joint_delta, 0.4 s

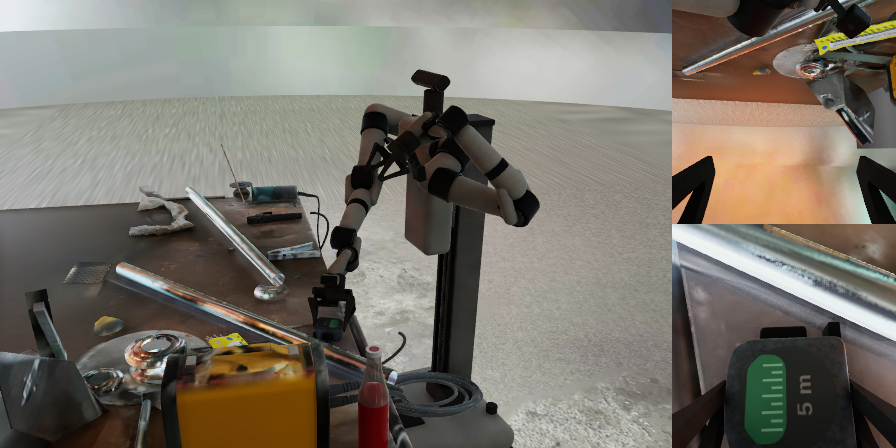R joints -17 -44 -43 -32 -11 31 -8, 448 367 27, 35 65 -68, 88 -47 0, 71. L joints 37 72 116 -141 20 -68 -85, 280 249 380, 78 -2 -63, 2 100 -1, 89. Camera 923 1696 816, -33 -88 -34, -94 35 0

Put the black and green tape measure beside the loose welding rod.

R509498505490484508497489
